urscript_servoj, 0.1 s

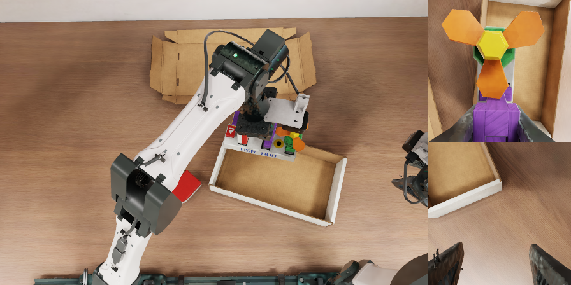R joints -46 85 71 -78 -30 -94, 229 -366 170, 33 37 -87, 73 -68 -1, 58. L joints -38 126 131 -85 19 64, 324 -77 188, -10 -35 -93, -97 25 1, 30. Camera 33 30 886, 35 1 -94, -1 -100 -1
servoj([-0.8032, 1.4821, 1.2353, -1.3607, -0.5244, -1.6412]) # right
rq_move(98) # right
servoj([-0.6563, 2.1938, 2.2806, -1.4804, 0.3401, 1.1219]) # left
rq_move(174) # left

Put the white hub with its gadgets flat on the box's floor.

rq_move(102) # right
servoj([-0.6766, 2.2352, 2.3686, -1.5117, 0.3729, 1.1430]) # left
rq_move(255) # left
